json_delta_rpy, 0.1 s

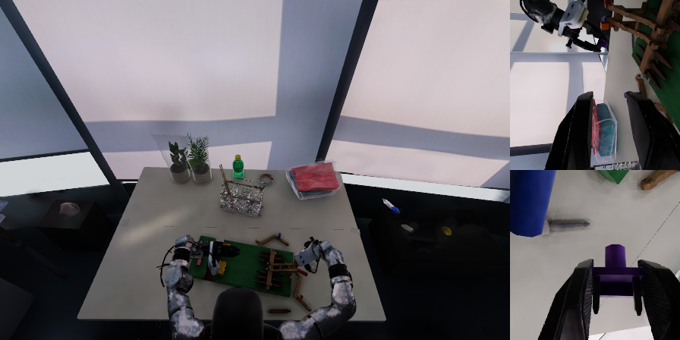R 364 -266 102, 44 13 -89, 73 51 44, 32. L 316 34 149, 3 -99 -16, -7 16 -99, 25. Camera -104 -17 1073, 69 -1 -73, 2 -100 3

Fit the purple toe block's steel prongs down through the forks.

{"right": {"rotation": {"roll": 0.2, "pitch": 0.0, "yaw": -0.1}, "grip": 0.00}, "left": {"grip": 0.32}}
